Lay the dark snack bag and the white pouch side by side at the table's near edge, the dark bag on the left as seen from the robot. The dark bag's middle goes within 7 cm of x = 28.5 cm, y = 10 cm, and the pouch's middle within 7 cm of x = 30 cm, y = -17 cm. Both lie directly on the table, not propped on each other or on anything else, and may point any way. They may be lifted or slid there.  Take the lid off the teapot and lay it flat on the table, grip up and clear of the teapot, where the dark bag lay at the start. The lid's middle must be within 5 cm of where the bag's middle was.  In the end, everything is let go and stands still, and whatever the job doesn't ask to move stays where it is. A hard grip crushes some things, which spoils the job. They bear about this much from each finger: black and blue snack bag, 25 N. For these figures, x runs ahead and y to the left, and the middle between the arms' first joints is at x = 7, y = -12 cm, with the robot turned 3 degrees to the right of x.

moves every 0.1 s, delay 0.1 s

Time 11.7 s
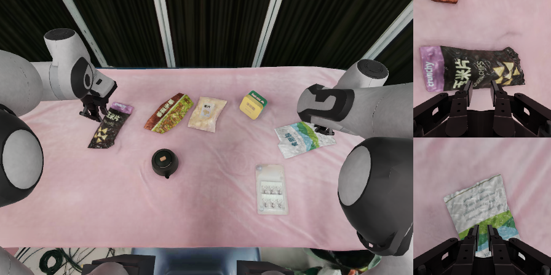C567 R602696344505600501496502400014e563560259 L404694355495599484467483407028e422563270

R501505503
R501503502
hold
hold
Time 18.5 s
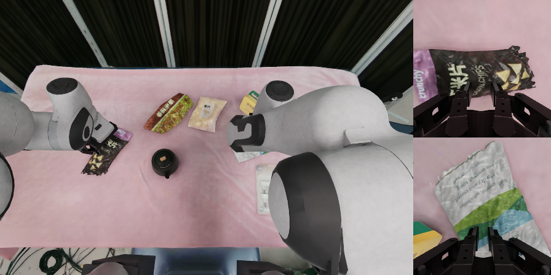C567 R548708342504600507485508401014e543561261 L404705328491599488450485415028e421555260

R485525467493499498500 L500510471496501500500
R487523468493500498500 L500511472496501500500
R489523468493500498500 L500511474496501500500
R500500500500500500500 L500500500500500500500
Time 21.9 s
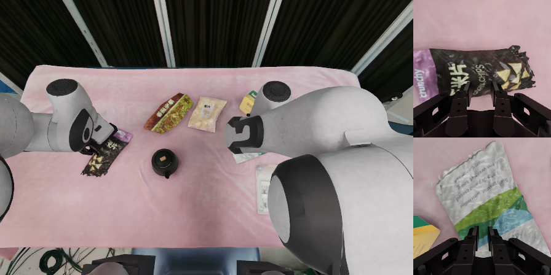C567 R546707342504600507486508401014e543561261 L404705327491599488450485415028e421555259

R492514491493500498500 L502507493496502500500
R483516485495500499500 L503508488497503500500
R473517476497499499500 L504509484498504500500
R464518467498498499500 L505510478498505500500
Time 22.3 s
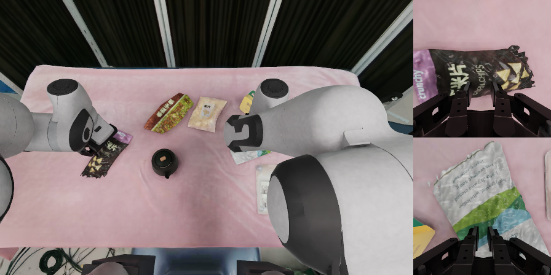C567 R545708340504600503486503401014e542561261 L404705326491599486449483416028e421555259

R463516464498498499500 L506510476498506500500
R456515463498495499500 L507510470499507500500
R450516462498492499500e479499493 L508511466499508500500
R446517461498491500500 L507511466499507501500
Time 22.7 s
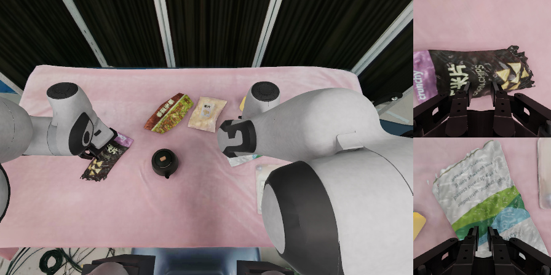C567 R539708337505600503488503401014e540560259 L405705322491599486445483418028e421554257

R443517462498490500500 L507511463499509501500
R446517466498489500500 L507510461499510501500
R454518472498490500500 L507510463499510501500
R454518473499492500500 L507509461498511500500
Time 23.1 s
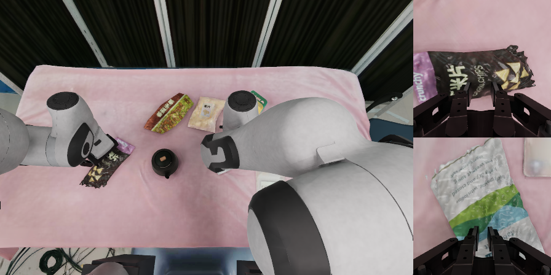C567 R524708330505600502496502400014e536558256 L406705315491599487440484421028e422552253

R447519471499493500500e475507500 L508510460497512499500
R440519469499494500500 L507511463497512499500
R441518463499501500500e469506495 L508511459496513498500
R438519457499507500500 L510510456495514497500
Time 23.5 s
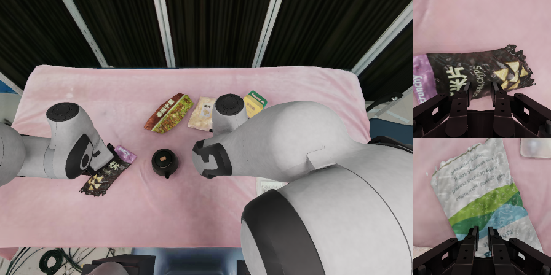C567 R517708328505600502500502400014e534558255 L408705308491599486433484428028e422550249

R442521459499507500500e465507494 L508511462496511498500
R442523459499505500500e464508495 L506511470497507499500
R448525454500509500500e465507493 L508511468496508498500
R448526455500509500500e464508494 L507510474496507498500
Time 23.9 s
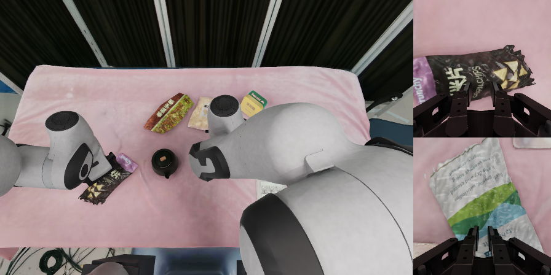C567 R513707326505600502496502400014e533558254 L410705301492598484427483434028e422548246

R458523452500511501500 L510510467495510498500
R480524450499516501500 L515509460494512497500
R498523447498522501500 L520509454492514496500
R504526439499530501500e482500488 L524508450491515496500
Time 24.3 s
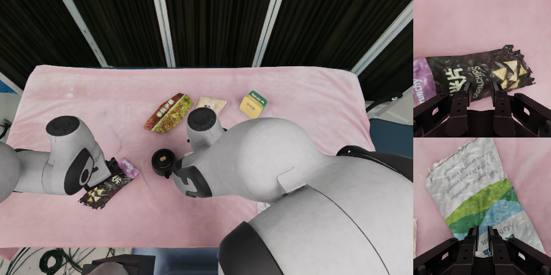C567 R501707319505600503489504401014e528557250 L412705296493598483421484441028e422547243

R505527428498533501500e481498483 L527508448490514496500
R506525433496523499500 L521507458492510497500
R507523431495520498500 L521508461492510497500
R509524426495524498500e484497483 L522508462492510497500
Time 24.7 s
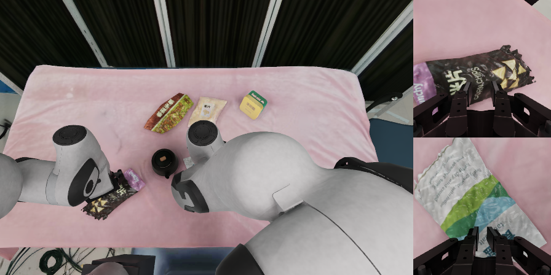C567 R500708312503600505468506406014e527555247 L417705287493597478413484453028e423546239

R509525428495521498500e483498485 L518507468493508498500
R510522433495516498500e484498485 L516506472494506499500
R508524420495516498500 L518505472494507499500
R510523428495511497500e485498484 L515504476495506499500
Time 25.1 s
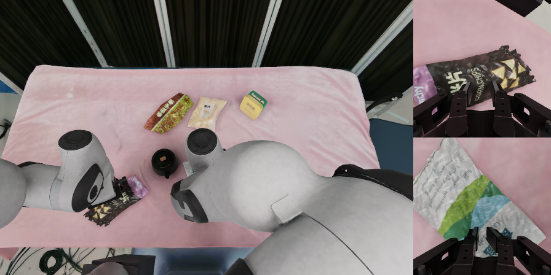C567 R499708306502600505456506411014e527554245 L421705282493597475410483459028e424545237

R511524433495509497500e483500487 L512504480496504499500
R511526423495509497500e481500484 L514504477495506499500
R510527424495509497500 L512504481496505499500
R512523433495506496500e485500487 L510504483496504500500
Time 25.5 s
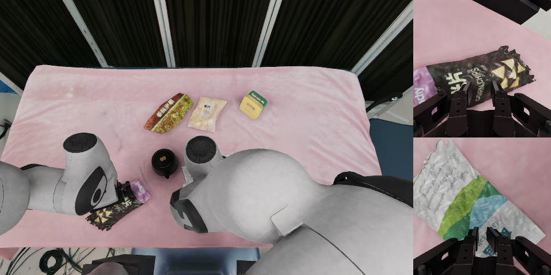C567 R498708301502600505451505413014e526553242 L423705278493596472408483464028e425545235

R512523430495506496500e484500485 L511504482497504500500
R513524433495505496500e482501487 L509505484497503500500
R513526434495505496500e481502489 L508505485497503500500
R512523429495503496500e484500486 L513505480496505499500
